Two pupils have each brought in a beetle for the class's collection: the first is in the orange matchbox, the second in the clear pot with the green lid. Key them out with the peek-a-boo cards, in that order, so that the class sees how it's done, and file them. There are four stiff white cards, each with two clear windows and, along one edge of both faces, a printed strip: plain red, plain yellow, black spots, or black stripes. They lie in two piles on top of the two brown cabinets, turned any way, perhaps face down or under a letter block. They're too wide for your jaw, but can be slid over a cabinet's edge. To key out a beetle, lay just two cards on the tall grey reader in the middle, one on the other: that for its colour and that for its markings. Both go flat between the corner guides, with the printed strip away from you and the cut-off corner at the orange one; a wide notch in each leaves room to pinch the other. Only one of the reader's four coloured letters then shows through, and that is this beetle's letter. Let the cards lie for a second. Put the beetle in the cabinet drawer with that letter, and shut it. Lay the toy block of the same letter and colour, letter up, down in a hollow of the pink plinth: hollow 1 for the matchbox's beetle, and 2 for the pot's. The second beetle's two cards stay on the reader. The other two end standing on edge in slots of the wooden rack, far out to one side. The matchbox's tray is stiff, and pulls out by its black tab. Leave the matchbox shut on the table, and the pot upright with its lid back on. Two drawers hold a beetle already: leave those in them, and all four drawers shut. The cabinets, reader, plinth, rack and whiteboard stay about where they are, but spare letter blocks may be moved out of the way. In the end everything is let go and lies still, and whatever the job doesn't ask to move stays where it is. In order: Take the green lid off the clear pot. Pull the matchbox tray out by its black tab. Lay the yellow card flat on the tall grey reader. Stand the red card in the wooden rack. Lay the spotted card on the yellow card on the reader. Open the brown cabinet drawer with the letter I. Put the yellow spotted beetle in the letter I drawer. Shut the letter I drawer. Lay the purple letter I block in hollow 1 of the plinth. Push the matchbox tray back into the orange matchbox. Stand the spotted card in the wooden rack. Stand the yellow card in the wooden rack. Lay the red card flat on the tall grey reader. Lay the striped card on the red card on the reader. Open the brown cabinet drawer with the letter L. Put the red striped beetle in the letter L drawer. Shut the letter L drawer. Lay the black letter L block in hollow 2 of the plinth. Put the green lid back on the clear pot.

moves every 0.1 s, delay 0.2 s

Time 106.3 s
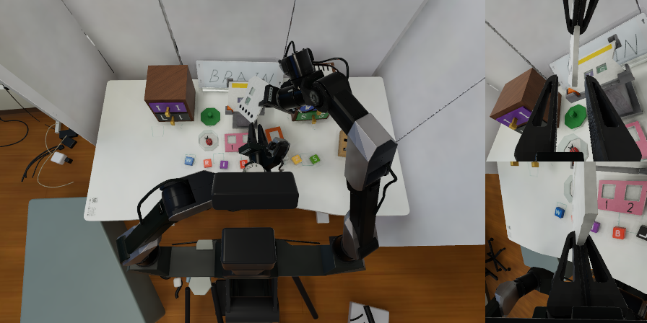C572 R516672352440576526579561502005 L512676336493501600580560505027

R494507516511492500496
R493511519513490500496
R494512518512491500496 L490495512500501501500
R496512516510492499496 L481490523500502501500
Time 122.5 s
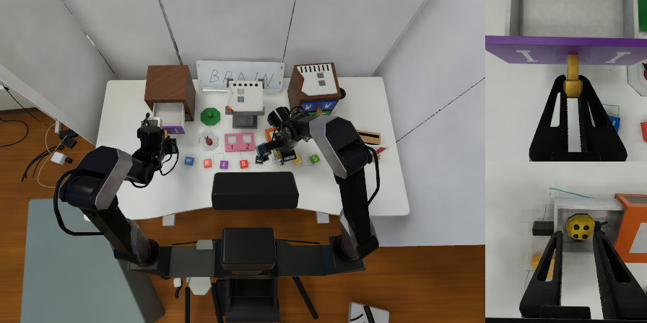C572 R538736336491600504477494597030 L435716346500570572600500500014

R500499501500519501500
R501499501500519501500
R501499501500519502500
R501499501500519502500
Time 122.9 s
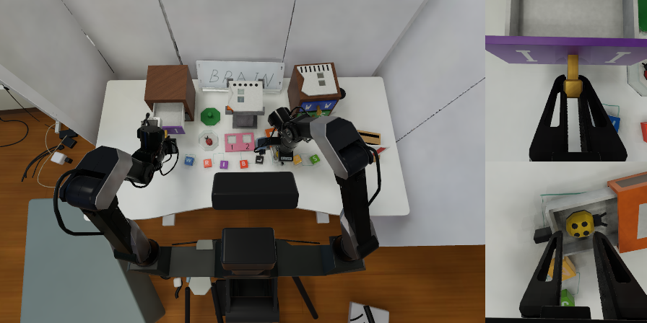C572 R538736336492599506506495600030 L435716346500570572600500500014

R501499500500519501500
R501499501500519501500
R500499500500518501500
R500499501500518501500
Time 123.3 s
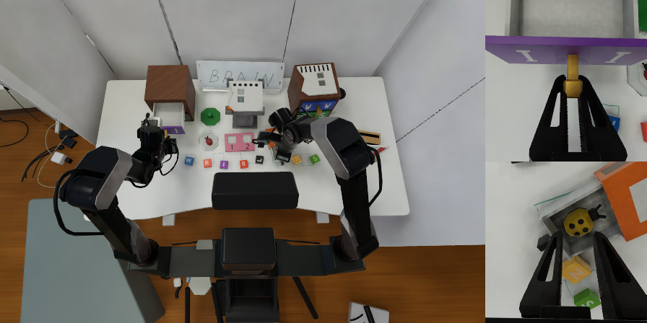C572 R538736336492599508534495594030 L435716346500570572600500500014

R499500500500519502500
R500500501500519502500
R500499500500518501500
R500499501501519501500
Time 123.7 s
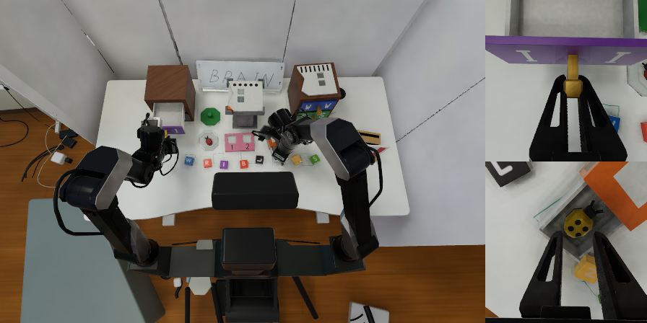C572 R538736337492599510559497581030 L435716346500570572600500500014

R499499500501518502500
R500499500501518502500
R500499500501519501500
R500499500501519501500
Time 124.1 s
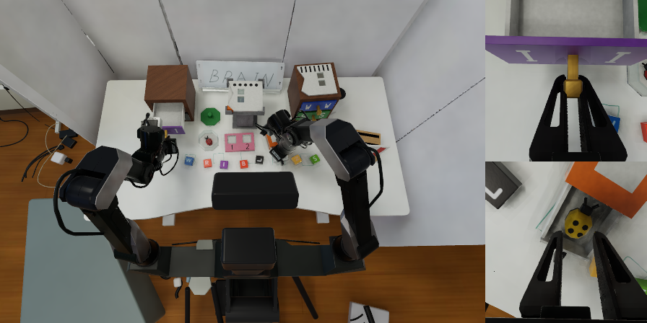C572 R538736337493599512579498561030 L435716346500570572600500500014

R500499500501518502500
R500499501501518502500
R500498501501516502500
R499498500501514502500
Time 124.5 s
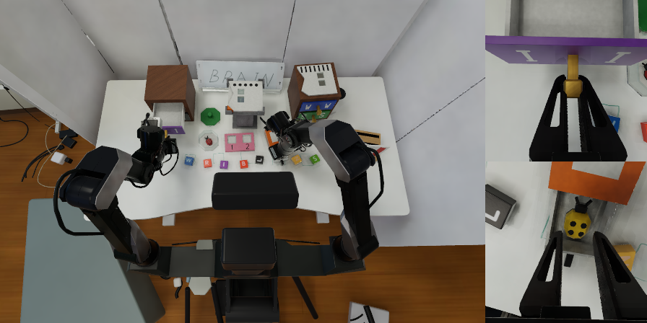C572 R539736337495599515593499537030 L435716346500570572600500500014

R500499500501508501500
hold
hold
hold
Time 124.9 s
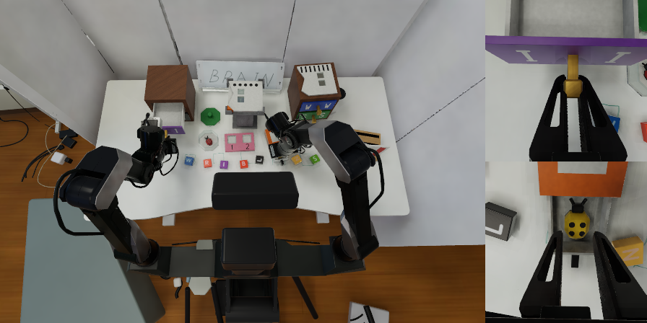C572 R539736337496598517597500522030 L435716346500570572600500500014

L500500500500499500514
L500500500500499500513
L500500500500501501510
hold
hold
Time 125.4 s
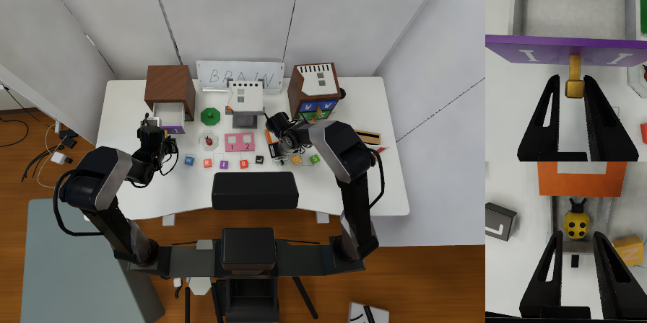C572 R539736337496598517598500522030 L434716347499570572600500502025

hold
R500501499 L501489498
L501480496
R501501499 L502472499
L502478500
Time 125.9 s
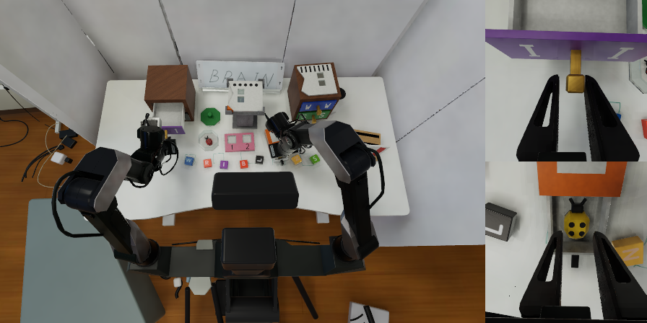C572 R539736337496598517598500522030 L434715345498571570600501502025

R501505499 L502488501
R502509500 L501495501
R502511499
R502511499
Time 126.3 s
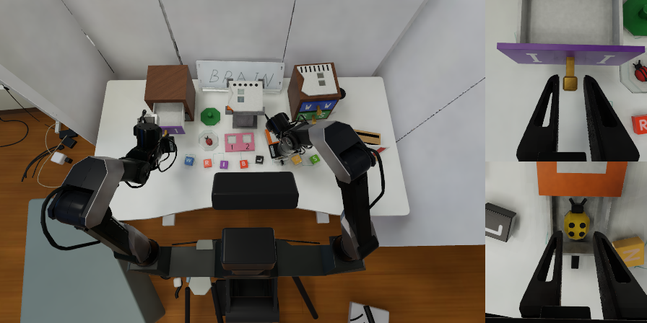C572 R539736337496598518598500522030 L435708345499570572600500501025

R502508499
R502508499
R501509499
R501508499
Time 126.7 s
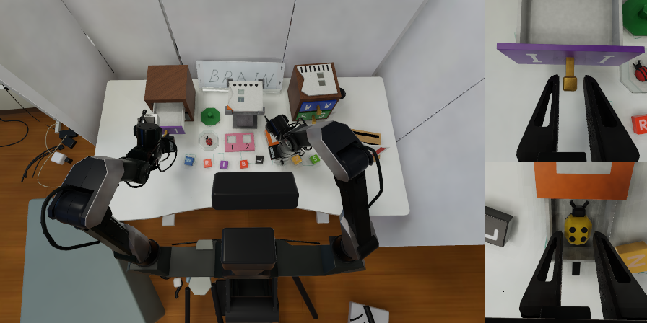C572 R538739337496598518598500522030 L435708345499570572600500501025

R501508499
R501508499
R501506499
R501504499
